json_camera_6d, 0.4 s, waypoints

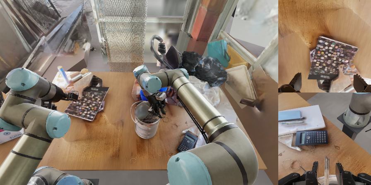R 137 135 824, 42 81 41, -65 59 -48, 32. L -384 40 723, -4 26 96, -100 0 -4, 88. Camera 976, 2 -67 -74
{"right": {"position": [0.137, 0.135, 0.824], "rotation": [0.628, 0.067, -0.775, -0.653, 0.588, -0.478], "gripper": 0.032}, "left": {"position": [-0.384, 0.040, 0.723], "rotation": [0.013, 0.964, -0.264, -0.999, 0.001, -0.043], "gripper": 0.088}}

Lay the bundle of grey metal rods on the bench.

{"right": {"position": [0.143, 0.147, 0.829], "rotation": [0.629, 0.067, -0.774, -0.652, 0.588, -0.479], "gripper": 0.032}, "left": {"position": [-0.384, 0.040, 0.723], "rotation": [0.013, 0.964, -0.264, -0.999, 0.001, -0.043], "gripper": 0.088}}
